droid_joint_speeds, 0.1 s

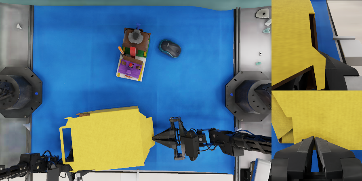R joints 38 20 56 33 -61 -7, -167 -89 62, -13 95 -30, 99 14 1, 0. L joints -65 35 41 -65 -81 13, -266 133 64, 0 -100 -7, -100 0 0, 3. Camera 3 -3 722, 2 0 -100, 2 -100 0

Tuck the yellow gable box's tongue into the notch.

[-0.10, 0.23, -0.16, -0.16, -0.20, 0.07, 0.99, 0.00, 0.00, 0.00, 0.00, 0.00, 0.00, 1.00]
